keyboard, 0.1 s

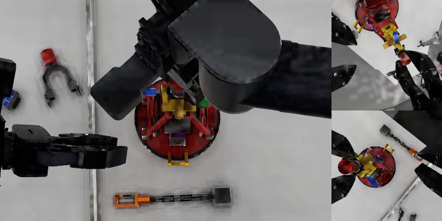R 23 793 251, 4 100 0, -68 2 74, 33. L -80 809 149, 89 45 7, 43 -78 -45, 37. Camera 1071, 0 97 25, 100 0 0

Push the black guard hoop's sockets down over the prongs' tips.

R> a1 r8 L> a15 f18 w17 k1 q5 j5 z13
